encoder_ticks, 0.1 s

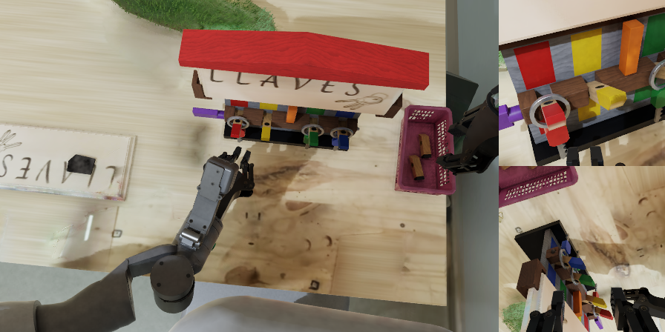R joints 141 52 -134 -115 -107 -54 -45, 354 -172 287, 6 22 -97, -96 28 0, 40. L joints 9 48 54 -124 -33 3 46, 356 105 92, 91 -23 -34, -25 -97 -1, 10. Camera 130 53 841, 27 5 -96, 17 -99 0
3650,2635,526,741,834,1439,1540,40,2151,2594,2666,632,1676,2077,2577,10

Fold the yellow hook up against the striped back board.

3650,2635,526,741,834,1439,1540,40,2114,2476,2687,663,1696,2145,2638,0
